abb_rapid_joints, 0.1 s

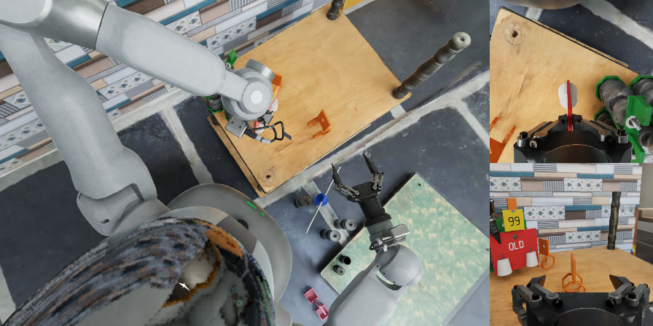R joints -64 63 39 115 19 -26 -58, 458 -100 499, 52 84 -17, 85 -53 -1, 97. L joints 90 52 -63 -128 -7 -9 55, 383 178 510, 27 5 -96, -17 99 1, 6. Camera 128 8 1257, 16 14 -98, 67 -75 0
T_ROB_R: MoveAbsJ [-64.3,63.0,38.6,114.9,19.3,-26.1,-58.0], vmax, fine, tool0;
T_ROB_R: g_MoveTo 96.6;
T_ROB_L: MoveAbsJ [89.8,52.5,-63.2,-127.7,-6.8,-8.7,54.7], vmax, fine, tool0;
T_ROB_L: g_MoveTo 6.0;

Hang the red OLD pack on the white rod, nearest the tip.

T_ROB_L: MoveAbsJ [88.5,51.3,-62.4,-128.1,-6.5,-9.8,55.3], vmax, fine, tool0;
T_ROB_L: g_MoveTo 0.0;
